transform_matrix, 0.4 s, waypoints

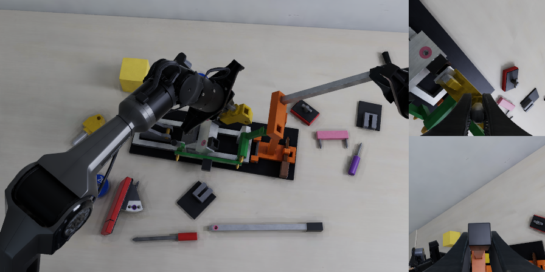R 401 -260 336, 73 45 -51, -6 -71 -71, 17. L 429 -11 153, 33 -39 -86, 67 -55 50, 11. Camera -1 -14 951, 40 4 -91, 10 -99 0
right matrix: 0.681 -0.061 0.729 0.401 -0.546 -0.706 0.451 -0.260 0.487 -0.706 -0.514 0.336; gripper: 0.017
left matrix: 0.666 0.671 0.326 0.429 0.742 -0.549 -0.385 -0.011 -0.079 0.499 -0.863 0.153; gripper: 0.011

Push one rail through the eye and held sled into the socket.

right matrix: 0.685 -0.054 0.726 0.402 -0.539 -0.708 0.456 -0.251 0.490 -0.704 -0.514 0.327; gripper: 0.000
left gripper: 0.000
